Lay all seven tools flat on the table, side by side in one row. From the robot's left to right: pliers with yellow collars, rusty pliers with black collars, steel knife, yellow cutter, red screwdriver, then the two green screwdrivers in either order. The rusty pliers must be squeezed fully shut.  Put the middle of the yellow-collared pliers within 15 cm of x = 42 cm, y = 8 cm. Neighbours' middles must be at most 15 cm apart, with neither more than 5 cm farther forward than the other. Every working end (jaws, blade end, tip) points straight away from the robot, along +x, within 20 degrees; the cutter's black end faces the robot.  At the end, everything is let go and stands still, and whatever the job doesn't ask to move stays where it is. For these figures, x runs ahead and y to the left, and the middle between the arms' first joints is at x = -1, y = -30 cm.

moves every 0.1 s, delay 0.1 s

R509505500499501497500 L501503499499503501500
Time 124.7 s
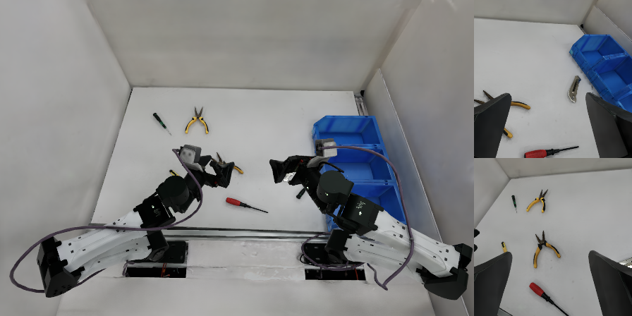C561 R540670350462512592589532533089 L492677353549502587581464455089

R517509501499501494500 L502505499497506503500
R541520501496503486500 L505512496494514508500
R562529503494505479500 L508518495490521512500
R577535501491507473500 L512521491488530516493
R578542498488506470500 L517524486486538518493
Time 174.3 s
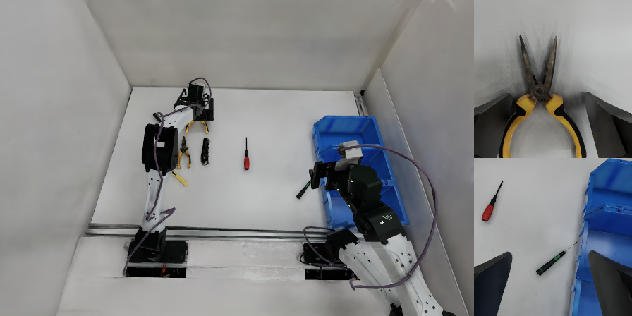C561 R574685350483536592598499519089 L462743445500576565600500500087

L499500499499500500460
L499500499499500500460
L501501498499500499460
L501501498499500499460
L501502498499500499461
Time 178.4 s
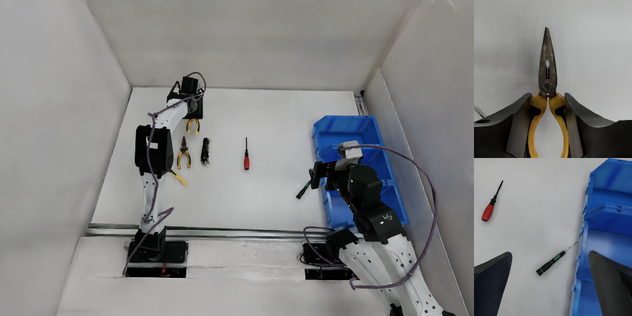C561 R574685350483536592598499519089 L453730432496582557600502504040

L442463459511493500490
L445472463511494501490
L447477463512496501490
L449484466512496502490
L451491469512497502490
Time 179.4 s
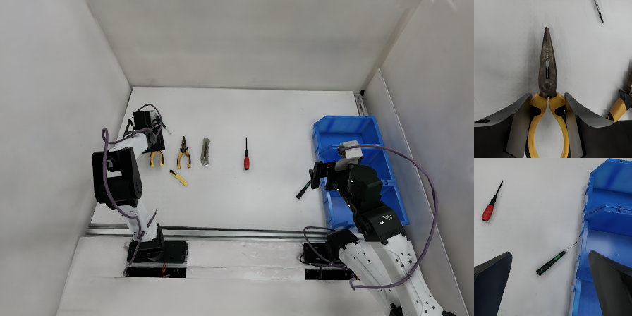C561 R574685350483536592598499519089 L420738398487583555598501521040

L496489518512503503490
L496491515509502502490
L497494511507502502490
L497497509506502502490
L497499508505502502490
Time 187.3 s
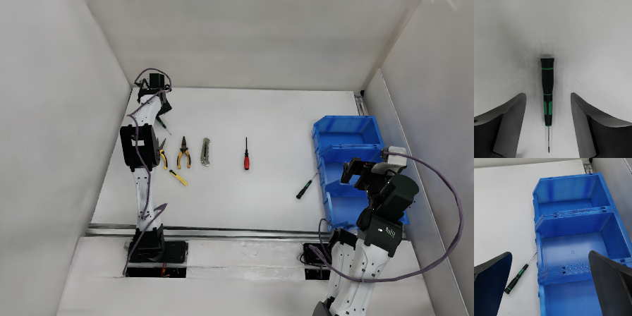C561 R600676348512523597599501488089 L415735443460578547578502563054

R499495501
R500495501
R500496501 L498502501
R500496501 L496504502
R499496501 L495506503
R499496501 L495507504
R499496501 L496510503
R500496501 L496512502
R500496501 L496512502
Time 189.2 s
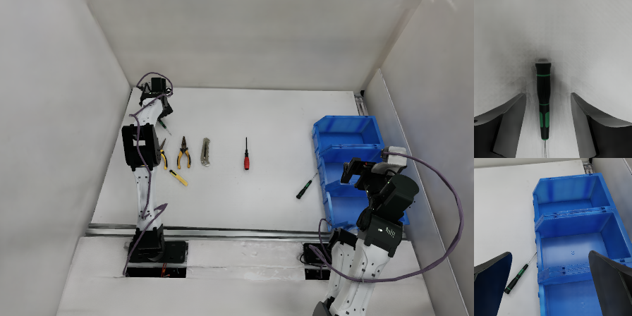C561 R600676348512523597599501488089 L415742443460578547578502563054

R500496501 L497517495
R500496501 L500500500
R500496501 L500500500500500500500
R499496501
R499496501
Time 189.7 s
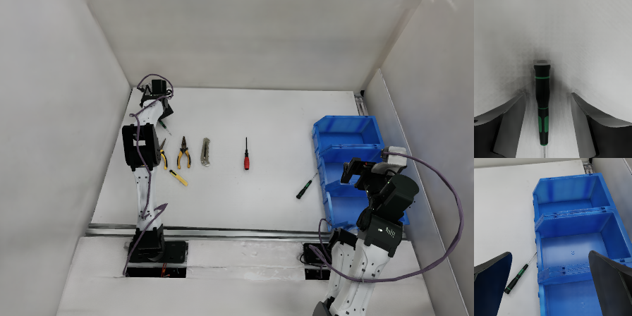C561 R600676348512523597599501488089 L415743444459577549578501563054

R500496500
R500496500 L500501500500500500460
R500496500 L500502500500500500460
R499497501 L500501500500500500460
R499497501 L500501500500500500484
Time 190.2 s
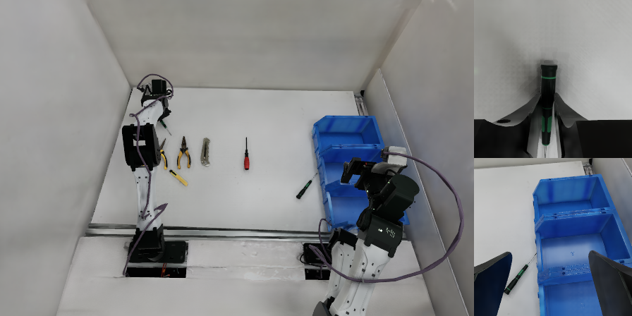C561 R599676348512523597599500488089 L415743444459577549578501563015

R499498501 L500502500500500500485
R499498501 L500501500500500500485
R500498501 L500501500500500500485
R500498500
R500498500
R499498501
R499498501
R500498501
R500498500
R500498500
R500498501
R499498501
R499498501
R499498501
R500498500
R500498500
R500498500
R500498501
R500498501
R499498501
R500498501
R500498500
R500498500
R499498501
R499498501
R499498501
R500498500
R500498500
R500498500 L500481500
R499498501 L500461500
R499498501 L503447498500502500490
R500498500 L506438497501504500490
R500498500 L521445483499512500490
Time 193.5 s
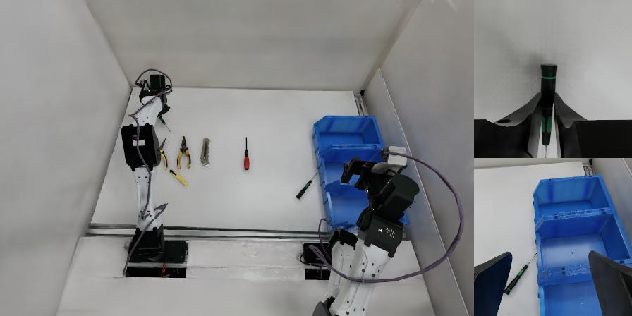C561 R599676348511523597599500488089 L415735446459576550578500563015

R500498500 L534446472498520500490
R499498501 L553448462500531499490
R500498500 L570448462504540499490
R500498500 L578457464507546498490
R500498500 L581467468508549497490
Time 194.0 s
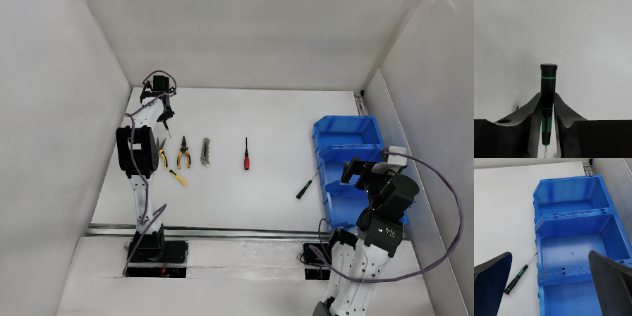C561 R599676348511523597599500488089 L431727428475581552593505537015

R499498501 L580476470508550497490
R499498501 L579480468508550497490
R500498501 L579481466508550497490
R500498500 L581479465508550496490
R500498500 L581476465508550495490
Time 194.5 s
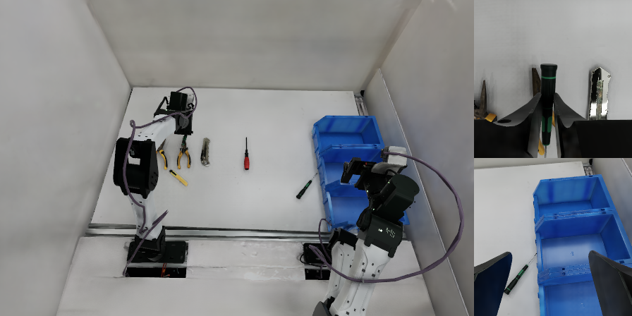C561 R599676348511523597599500488089 L458728410508583556598502482015

R500498500 L581476462508550495490
R500498500 L581477459507550495490
L580478455506550495490
R499498501 L580479453505551494490
R499498501 L578481449503550495490
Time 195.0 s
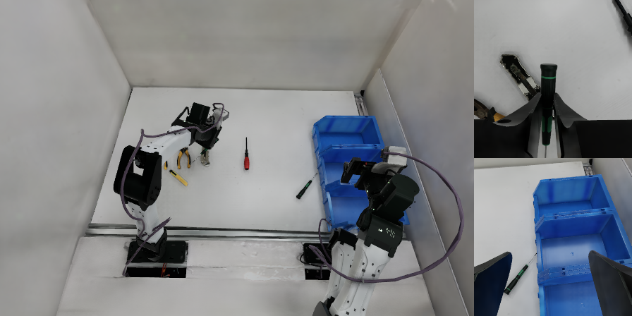C561 R599676348511523597599500488089 L486726395540580544573501432015

R500498500 L576484445501550495490
R500498500 L575484443501550495490
R500498500 L576482445500550495490
R499498501 L576484447500550495490
R500498500 L575493445498550496490
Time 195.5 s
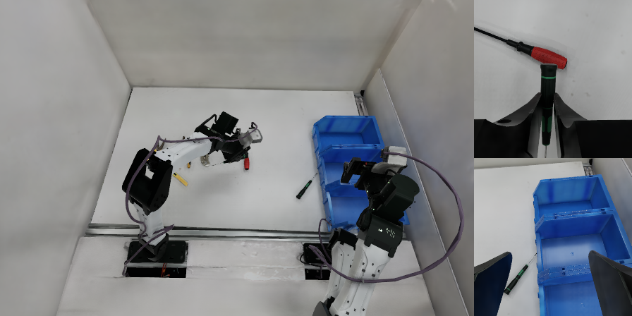C561 R599676348511523597599500488089 L514724377559579517525502403015

R500498500 L572502441497550497490
L567511441496548497490
R500498500 L562517443496546497490
R500498500 L548519452495538497490
L536519461495530497490
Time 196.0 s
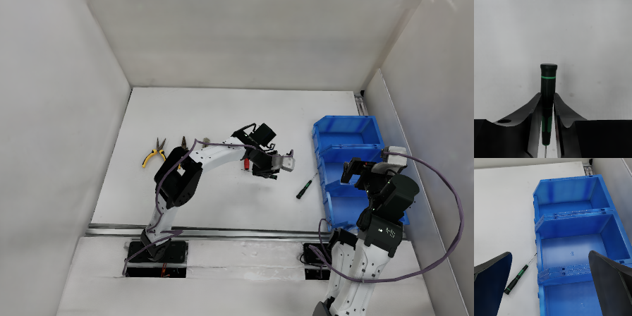C561 R599676348511523597599500488089 L541732359557580483471501404015

R500498500 L520512473495520496490
R500498500 L510505482495513495490
L505498489496508495490
R499498501 L505495490496506494490
R499498501 L504497490495505495490
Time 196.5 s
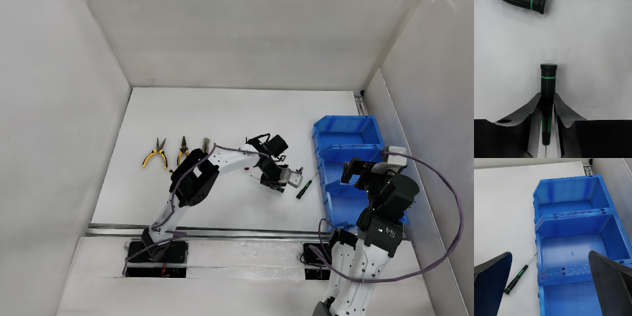C561 R599676348511523597599500488089 L544739354554581475458500409015

L504499490495505495490
L503501489494505496490
R500498500 L503503489494505496490
L502504488494504496490
L502504488494504496490
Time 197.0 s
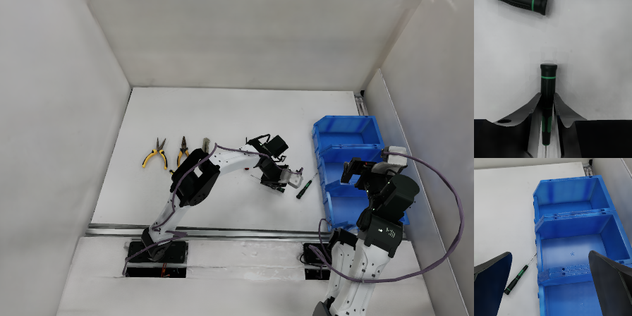C561 R599675348512522597599500488089 L545741354554580475458501409015

L502503489494504496490
L504501490495504495490
L503502490495504495490
L502503489494504496490
L500505489494504497490
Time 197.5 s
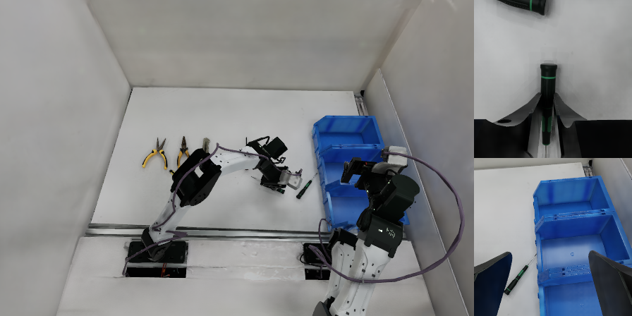C561 R599675348512522597599500488089 L546742354556579475457502410015

L499507489494504498490
L499507489494504499490
L498506489494503499490
L497506489494503500490
L497506489494503500490
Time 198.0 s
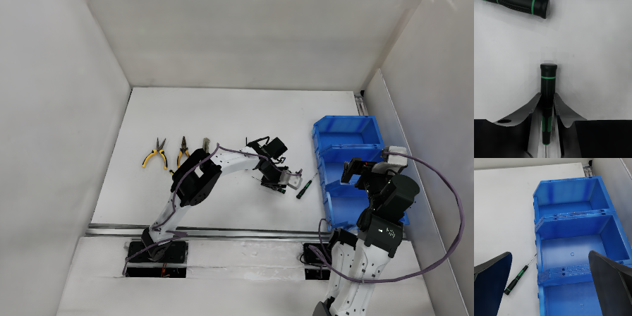C561 R599675348512522597599500488089 L546743354557578475457502410015

L497506489494503500490
L497506489494503500490
L497506489494503500490
L497506489494503500490
L497506489494503500490
L497506489494503500490
L496506490495503500490
L495506491496502501490
L495506492496502501490
L495506492496501502490
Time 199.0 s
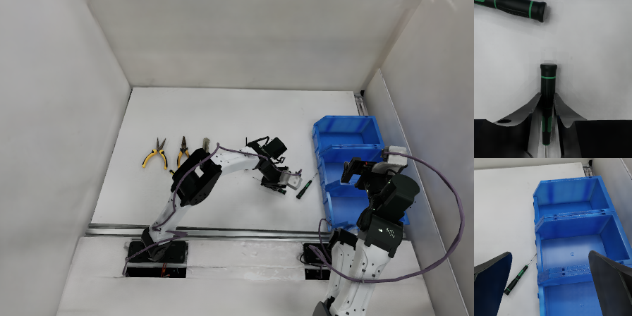C561 R599675348512522597599500488089 L547743354558577473455502411015

L495506492496501502490
L495502492496501502505
L495498492496501502500
L495498492496501502514
L495498492496501502507
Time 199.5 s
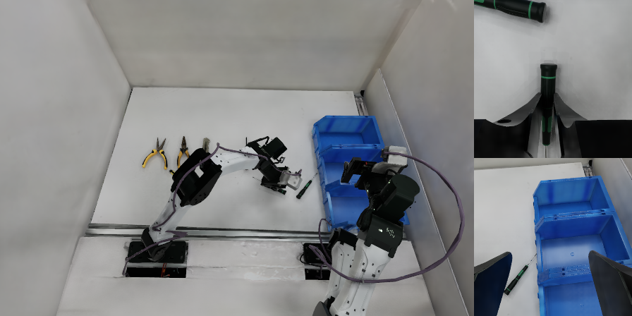C561 R599675348512522597599500488089 L547743353558577472455502411017

L496496493496501502520
L497494494497501501513
R496504501498498500500 L497480495498500501511
R492507502495495500500 L499467498
R479516504487488500495 L496456499499498500500
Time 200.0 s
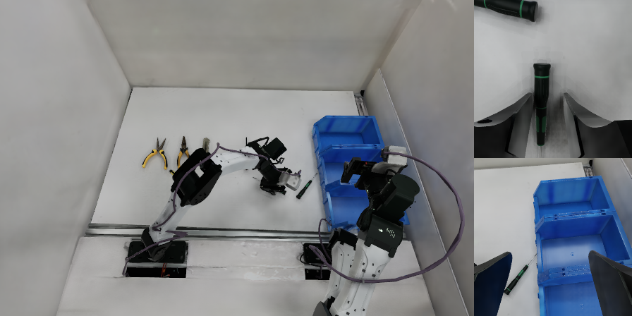C561 R599675348510522597599500490089 L545743352556577469454497411037

R470525504480483500495 L495445501501496498500
R459538504472477498491 L481440503502488496505
R456548502467475496494 L467434505503480494505
R455556500465474491491 L447436509503468492509
R455559498465474488494 L437442516505459490506
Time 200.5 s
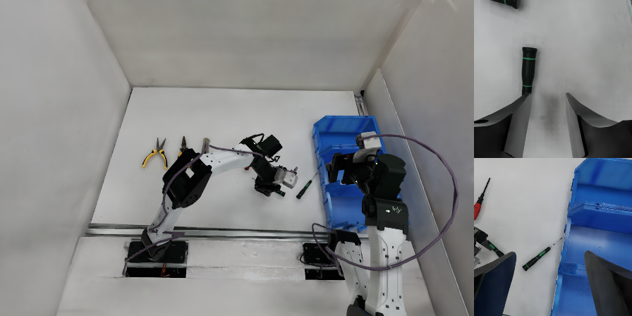C561 R581685353478550584597501525078 L534732348556578472466491406044

R456560497466473484491 L432453520507454489510
R458559497469473482494 L432460522508452489506
R459557498472473479491 L434465524510451488510
R460555498474472477494 L433469525510450489507
R461551497477471475490 L430469525511450489511
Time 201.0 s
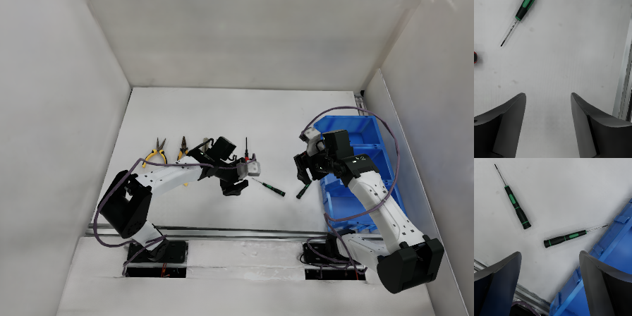C561 R560710356466585541579502561064 L502723349566575508520494402059

R462547499479471474494 L428467525511450490507
R470544498483474475493 L425466524512450491510
R477541496485477476500 L423467521512450493506
R492533493490484481500 L419470517510450494510
R501527492493490485500 L415475512508451496506
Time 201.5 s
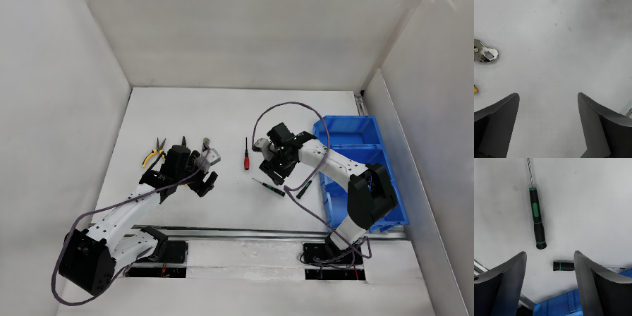C561 R542729360481598511553501585056 L474714354554565553571499429073

R509518490496495490500 L413479509507451497510
R511512492498498493500 L412482505506452498507
R510506492498499495500 L419484503506456498509
R510505490498499496500 L425484502506459499505
R511505488496499495500 L445486502505469500505
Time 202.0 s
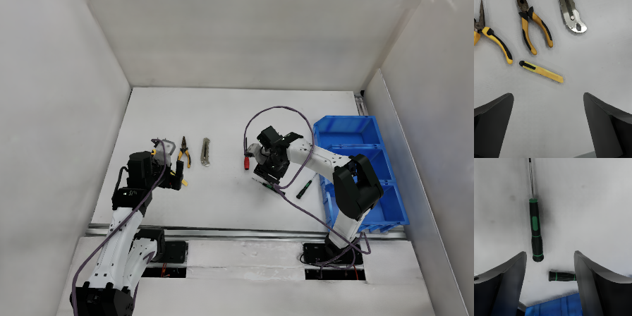C561 R541733361485598510550498587056 L442708357516560578598500480087

R512505487496500495500 L461487502505477500500
R512506486496500495500 L477488502505486501500
R512506486496500495500 L485487503506491501500
R512506486495500495500 L490487504506494501500
R513506485495500495500 L492487504506495501500
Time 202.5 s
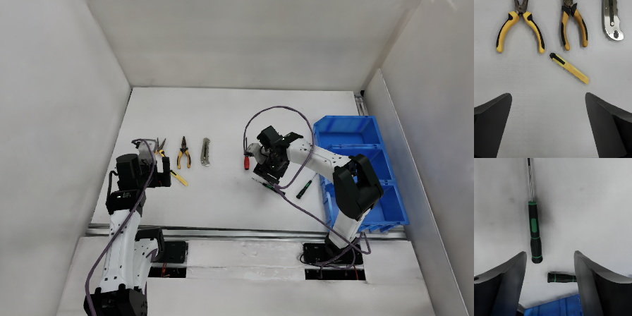C561 R541733361484598511550498587056 L434709357505561579600499495088

R513506485495500494500 L492487504506495501500
R513505485495500494500 L493487504506495501500
R513505485495500494500 L493487504506495501500
R513506485495500495500 L493487504506495501500
R513506485495500495500 L493487504506495502500
R513506485495500495500 L493487504506495502500
R513506485495500494500 L493487504506496502500
R513506485495500494500 L495488504505497501500
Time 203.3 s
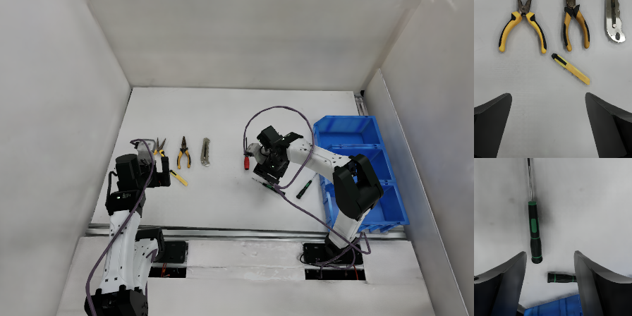C561 R541733361485598511550498587056 L433708357503560580600499497088

R513505486495500495500 L495489504505497501500
R512505485495500495500 L495489504505497501500
R512505485495500495500 L495489504505497501500
R512505485495500495500 L495489504505497501500
R512505485495500495500 L495489504505497501500
R512505485495500495500 L495489504505497501500
R510503487496500496500 L496491504504498501500
R507501492497500497500 L497492504503498501500
R503499496 L498493504503499501500
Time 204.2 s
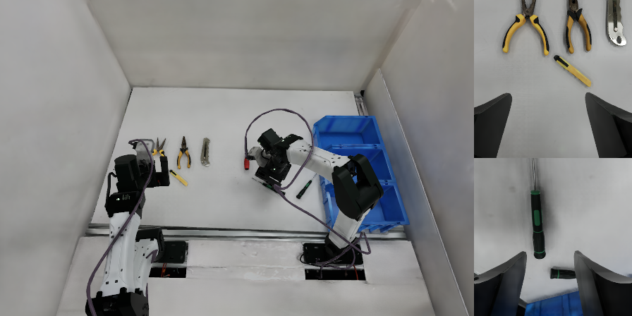C561 R544735358489599507550500587056 L433707357502559581600499499088

R501498499 L498493504503499501500
R500498499 L499493504
R499498500 L499493504
R499498500 L499493504
R498499498501501500500 L500493504
R497501496501502500500 L500493504
R496502494 L500493504
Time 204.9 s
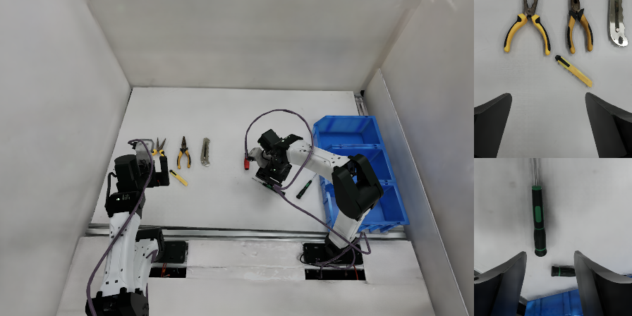C561 R544735357490599506549500587056 L432707357501559581600500500088

R495502493501504501500 L500493504
R494501495502506502500 L500493504
R493500497502506502500 L500494504
R494501500503506503500 L500494504
R494502503503505503500 L500495503
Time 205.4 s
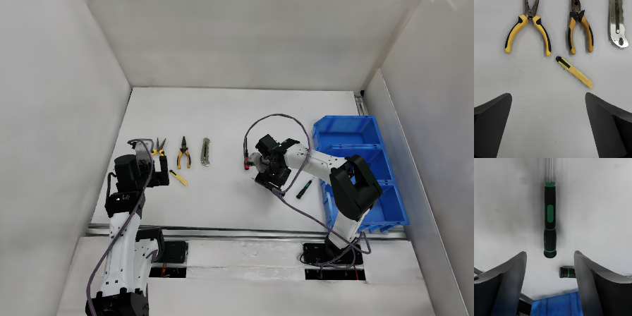C561 R544737353491600504550501587056 L432707357500558581600500500088

R495504503503504503500 L500495503
R495504504503504503500 L501495503
R495505504503503502500 L501495503
R495507504503503502500 L500495503
R495508504502503502500 L500495503
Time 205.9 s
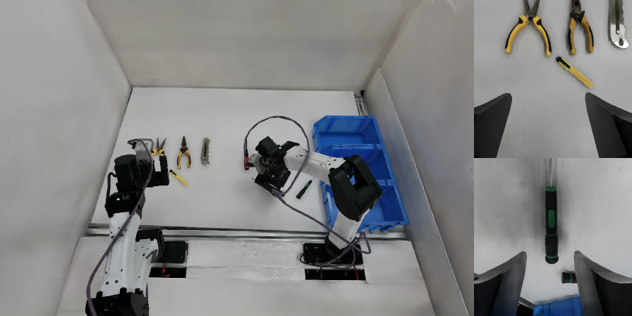C561 R544740353491599505551500586056 L432707357500558581600500500088

R496509504502503502500 L500495503
R496510504501503502500 L501495503
R496511503501503502500 L501495503
R496511503501503501500 L501495503
R496511503501503501500 L501495503
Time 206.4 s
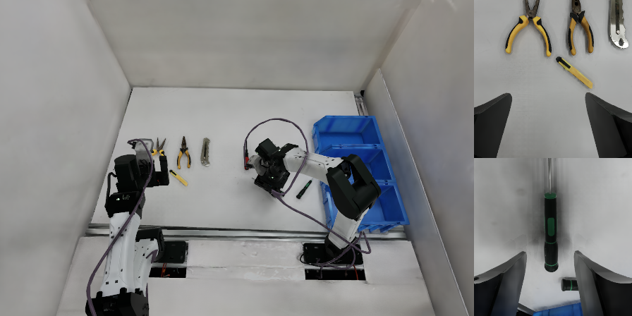C561 R543743353490599506551500586056 L432707357500558581600500500088

R497510502501503501500 L500495503
R499510500501503502500 L500495503
R500509498501503501500 L500496502
R500509498501503501500 L501496502
R500500500500500500500 L501496502
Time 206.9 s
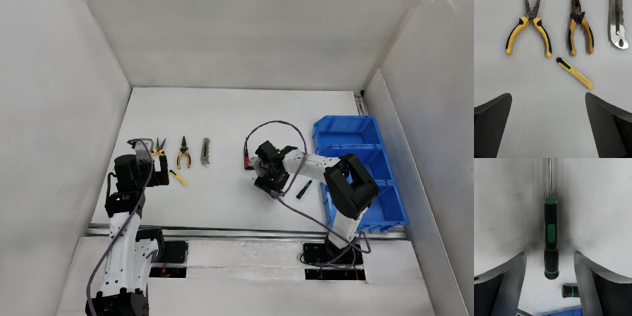C561 R544745353491599507551499586055 L432707358500558582600500500088

L501496502
R500499500 L500496502
R500498500 L500496502
R500497500 L500497502
R499496500 L501497502
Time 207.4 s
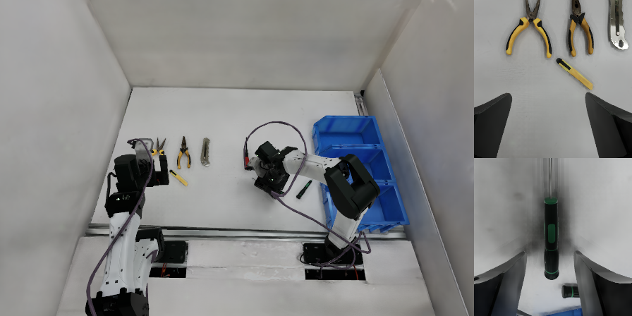C561 R544745353491599507551498586055 L432706358500557582600500500088

R499496500 L500497501
R498496501 L500497501
R498497501 L500497501
R498497501500501500460 L500497501
R498496501500501501460 L500498501
R498496501500501501460 L500497501
R497497502501500501483 L500497501
R497497502501500501485 L500497501
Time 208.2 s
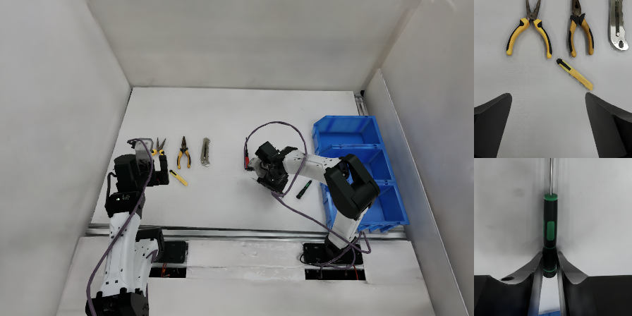C561 R544745352492599506551499586016 L432706358500557582600500500088

R497497502501501501485 L500498501
R497497502501501501485 L500497501
R497496502 L500497501
R497496502 L501497501
R497497502 L501497501
R497497502 L501497501
R497496502 L500497501
R497497502 L500497501
R496497502 L500497501
R497497502 L500497501
R497497502 L500497501
R497497502 L500498501
R497497502 L500497501
R497496502 L500497501
R497497502 L500497501
R497497502 L500498501
R497497502
R497497502
R497497502
R497497502
R497497503
R498497503
R498497503
R498497503
R498497503
R498497503
R498497503
R498481503
R499465502
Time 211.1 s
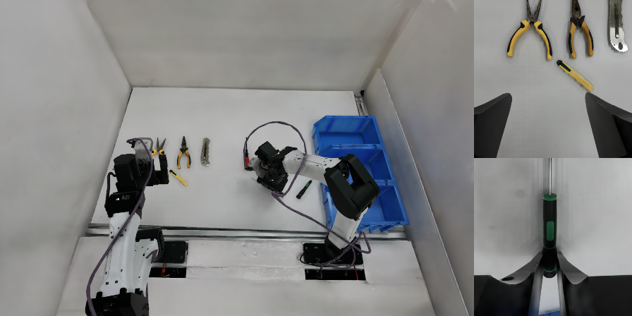C561 R544744352491599506551499586016 L432705358500556583600500500088

R501457504500502501490
R503455504500504501490
R511466512499513499490
R518477519497521498490
R526488534496532498490
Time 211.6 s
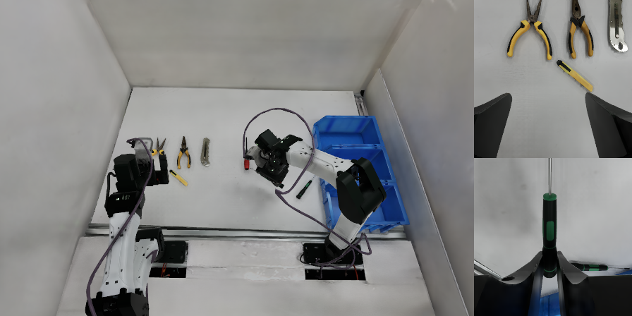C561 R543728358489599511557498582016 L432705358500556583600500500088

R529497545496540498490
R530510550495545498490
R530517551495547498490
R528522549496546498490
R525526548497545499490
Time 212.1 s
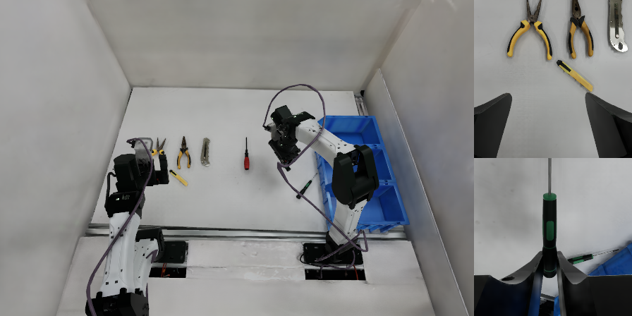C561 R553728378495599513591500541016 L432705358500556583600500500088

R520529538497537499490
R516530529497530499490
R510526517498519499490
R505521510500511499490
R502517507501506499490
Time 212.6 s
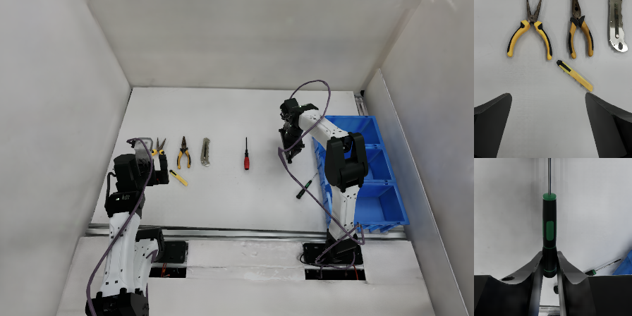C561 R559736388499600510600500508016 L432705358500556583600500500088

R502517505501503499490
R504520503
R505523500
R505525498498501498490
R506527496497501498490
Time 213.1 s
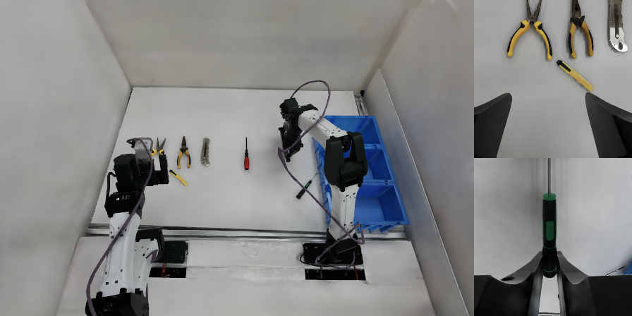C561 R558738391498599513600501506016 L432705358500556583600500500088

R506527496497501498490
R506527496497501498490
R506524495497501498490
R506521495497501498490
R506518495498501498490
